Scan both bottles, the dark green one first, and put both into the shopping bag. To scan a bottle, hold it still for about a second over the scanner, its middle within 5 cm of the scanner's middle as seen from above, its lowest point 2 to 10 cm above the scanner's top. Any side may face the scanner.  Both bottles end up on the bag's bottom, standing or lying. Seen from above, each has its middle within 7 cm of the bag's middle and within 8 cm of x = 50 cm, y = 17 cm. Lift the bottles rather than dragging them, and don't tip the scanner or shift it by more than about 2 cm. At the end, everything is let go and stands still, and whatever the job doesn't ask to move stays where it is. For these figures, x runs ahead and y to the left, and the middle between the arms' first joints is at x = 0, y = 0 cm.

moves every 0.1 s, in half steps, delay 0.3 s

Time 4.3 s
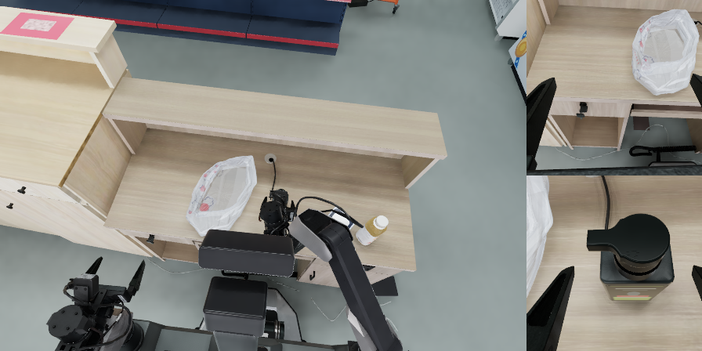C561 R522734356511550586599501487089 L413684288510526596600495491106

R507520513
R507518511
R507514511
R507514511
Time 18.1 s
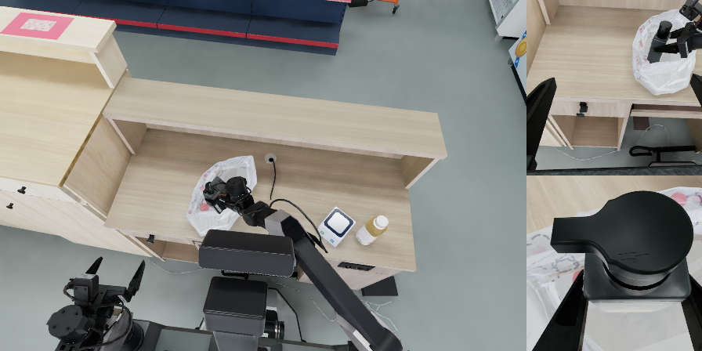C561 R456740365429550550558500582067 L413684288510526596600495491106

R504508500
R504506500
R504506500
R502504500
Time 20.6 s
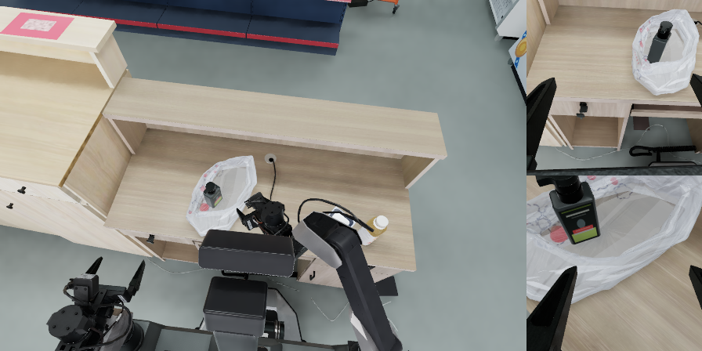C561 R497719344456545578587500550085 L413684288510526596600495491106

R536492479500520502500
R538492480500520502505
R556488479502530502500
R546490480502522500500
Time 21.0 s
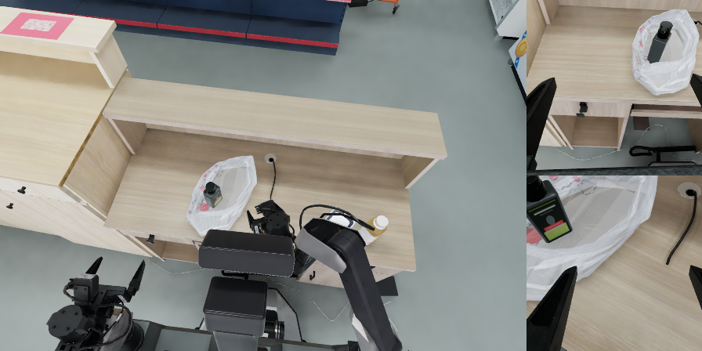C561 R505718340468544584593499536085 L413684288510526596600495491106

R544490480500520502500
R558488478500526502500
R556490479500524502500
R556488481500522502500
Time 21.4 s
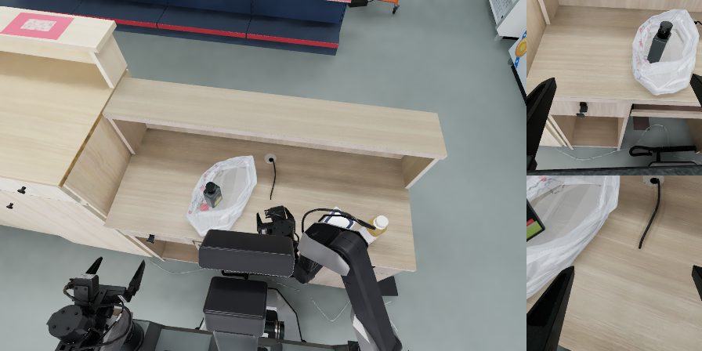C561 R516717337484544588598500518089 L413684288510526596600495491106

R565490482500524502500
R573488481500526502500
R549492489500516500500
R549492491498514500500
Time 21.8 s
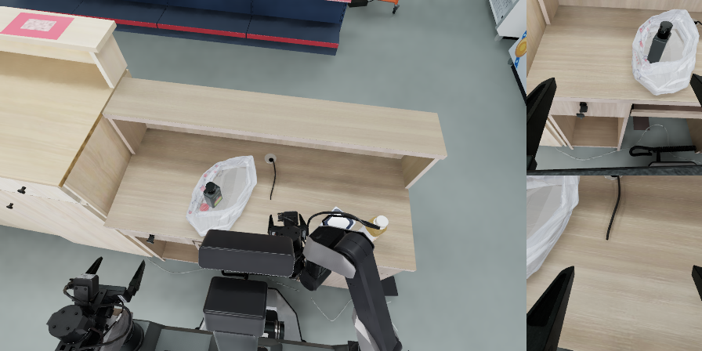C561 R528716332499544590600500501089 L413684288510526596600495491106

R563490488498518502500
R579490485498520502500
R555492491500514502500
R556492493500516500500
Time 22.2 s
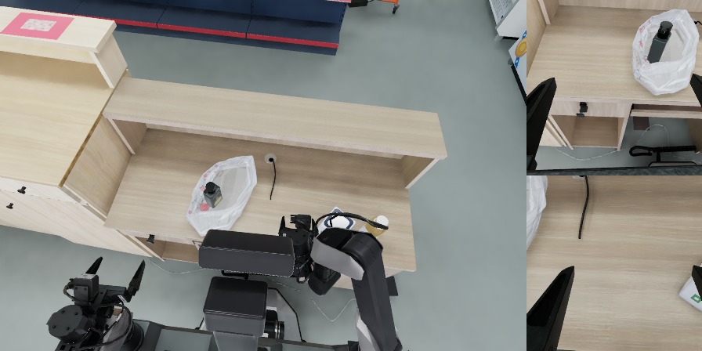C561 R539715329510546588599500489089 L413684288510526596600495491106

R565492490498518502500
R579490489498520502500
R558492493498516500500
R556494493500520500505
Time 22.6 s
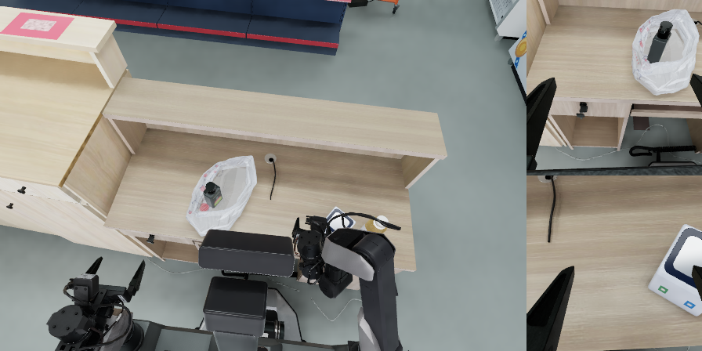C561 R551714327519547586598500479089 L413684288510526596600495491106

R568492492500526502505
R575494489500528500500
R575490491502532500500
R577494491502536500500
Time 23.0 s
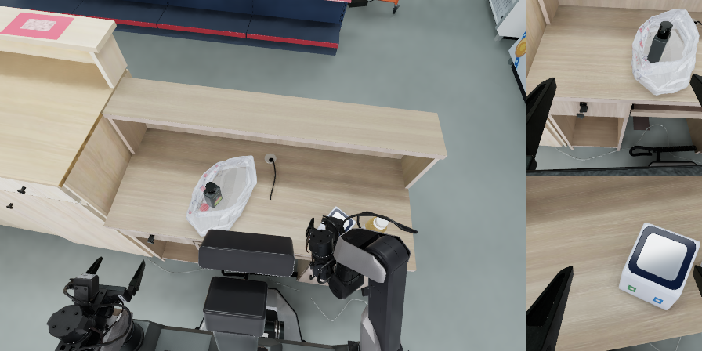C561 R563714325530549582594500465093 L413684288510526596600495491106

R554494495502524500500
R550492497504526500500
R556494497504534500500
R542494500502524498500
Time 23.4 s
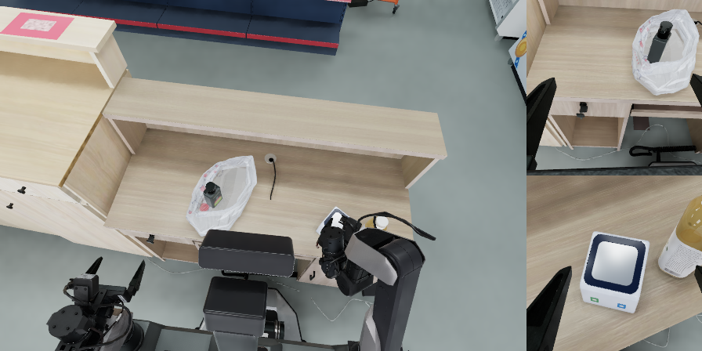C561 R576713323546548574585500448093 L413684288510526596600495491106

R534492501504522498500
R536494499504524500500
R534496499504522500500
R524494502504516498500
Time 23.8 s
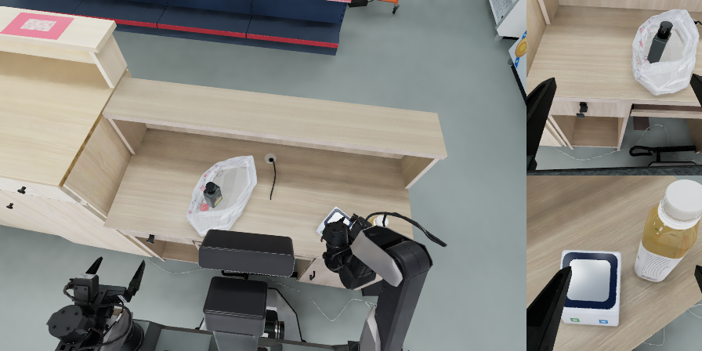C561 R585713322560547565574500433093 L413684288510526596600495491106

R520496500502514498500
R520498500502516500500
R520496500502514500500
R518496502502512498500
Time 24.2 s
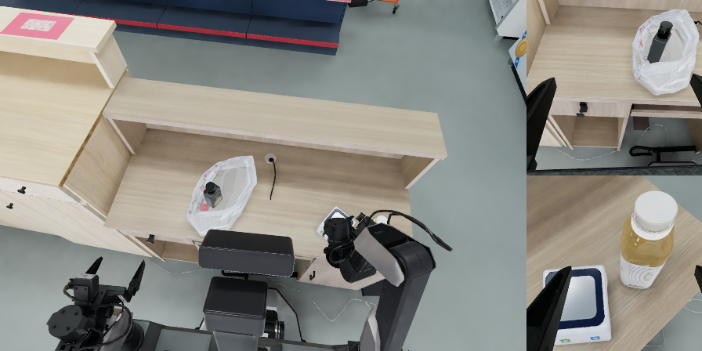C561 R590713321568546558565500424093 L413684288510526596600495491106

R518496500502514498500
R516498500502514500500
R512498503502510500500
R506498503
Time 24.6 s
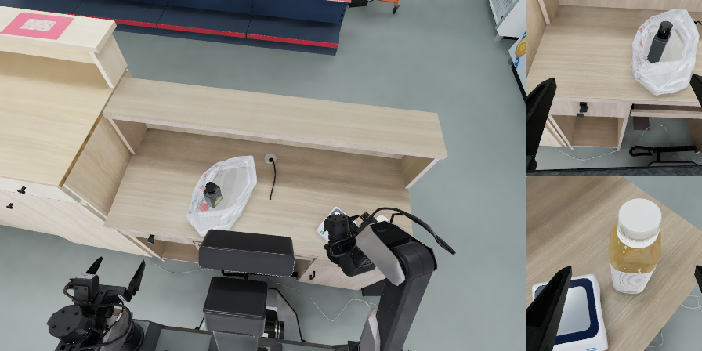C561 R594712321573545552558500418093 L413684288510526596600495491106

R504498502
hold
hold
hold
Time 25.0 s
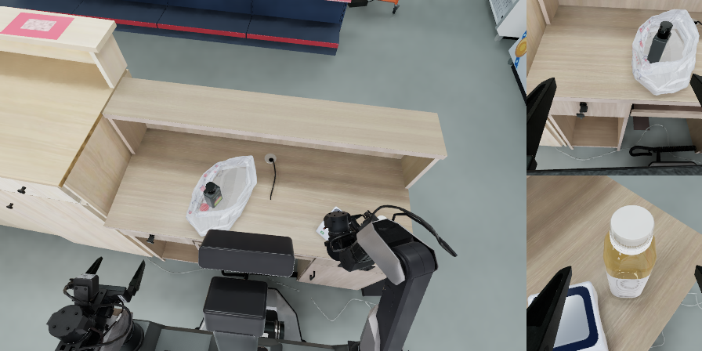C561 R595712321575544549555500416093 L413684288510526596600495491106

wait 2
R506510503
R515520509
R525538512
R531550513
R531554511496500498495
R529550509496500498495
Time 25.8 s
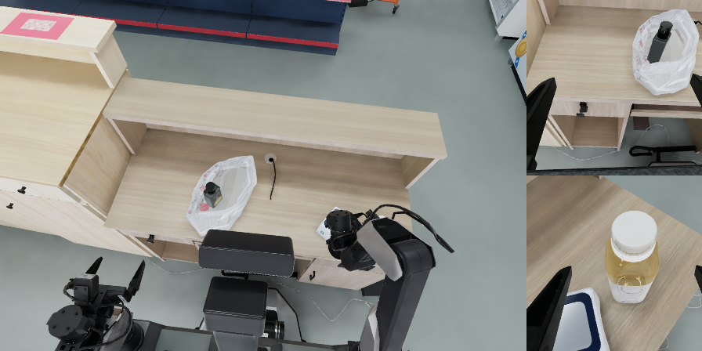C561 R598714324575543550554503416093 L413684288510526596600495491106

R523542506
R514528501
R510522501
R511520505
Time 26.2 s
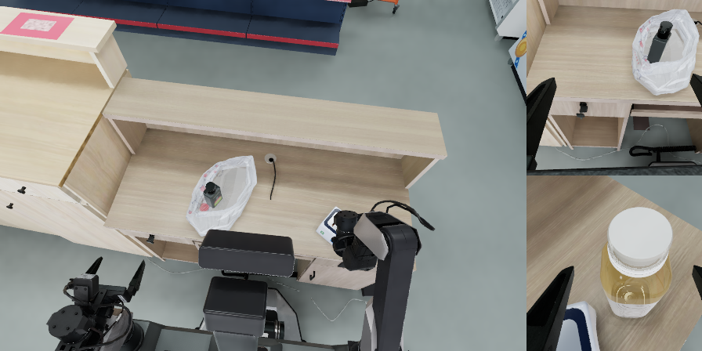C561 R603722327575543550554502416089 L413684288510526596600495491106

R511520505
R509518505
R507516505
R507514505
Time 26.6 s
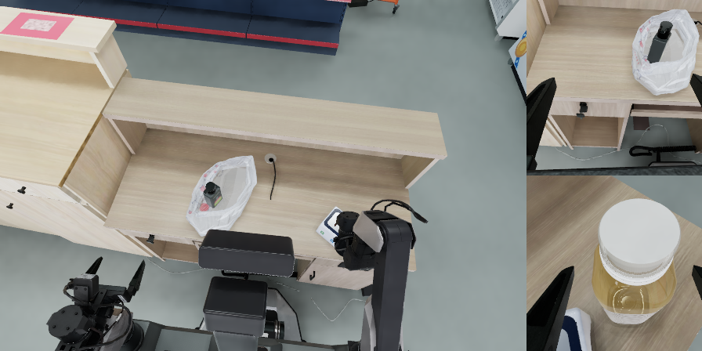C561 R605726327576544549554501416089 L413684288510526596600495491106

R509514505
R506512503
R502508502500500500460
R498504500500498500460
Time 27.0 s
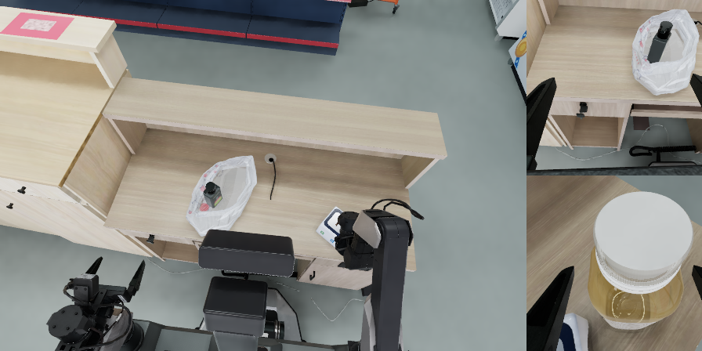C561 R607728328576544549554501416089 L413684288510526596600495491106

R498502500500498500471
R498502500500500500486
R498502500498500500486
R498502500498500500486
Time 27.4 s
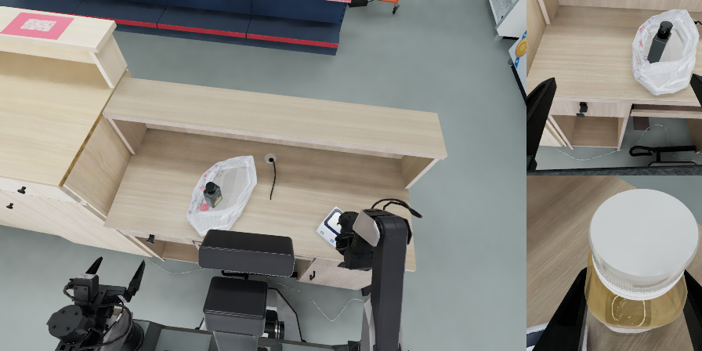C561 R607729329576543549554501416060 L413684288510526596600495491106

hold
hold
hold
R502486498
